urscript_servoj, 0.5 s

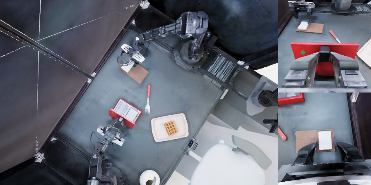R joints -63 10 36 -126 -37 80, 287 -197 42, 5 56 -83, 100 -8 0, 62. L joints 34 -17 55 -99 26 116, 126 112 164, 5 -87 -49, -100 -6 1, 22. Camera 81 -21 1182, 4 -6 -100, -83 -55 -1
servoj([-1.0932, 0.1711, 0.6267, -2.2060, -0.6468, 1.3982]) # right
rq_move(4) # right
servoj([0.6021, -0.2961, 0.9571, -1.7254, 0.4484, 2.0232]) # left
rq_move(166) # left

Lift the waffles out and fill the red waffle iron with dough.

servoj([-1.0969, 0.2198, 0.6373, -2.1290, -0.6236, 1.3074]) # right
rq_move(0) # right
servoj([0.6005, -0.2964, 0.9543, -1.6896, 0.4399, 1.9948]) # left
rq_move(255) # left
